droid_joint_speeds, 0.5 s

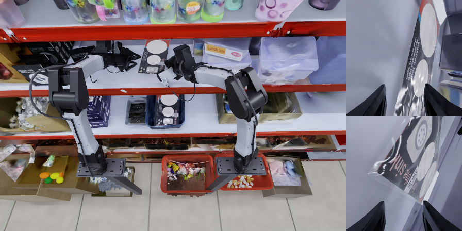R joints 34 112 79 0 -1 -102, 465 3 349, 69 48 -55, 33 46 82, 44. L joints -4 114 84 -13 38 -49, 512 171 348, 53 -65 -54, 19 -53 83, 45. Camera -199 -26 1024, 49 1 -87, -1 -100 -2

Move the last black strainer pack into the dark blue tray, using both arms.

[-0.05, 0.03, 0.01, 0.03, -0.10, -0.06, 0.55, -0.02, -0.06, -0.15, 0.13, -0.01, -0.03, 0.55]
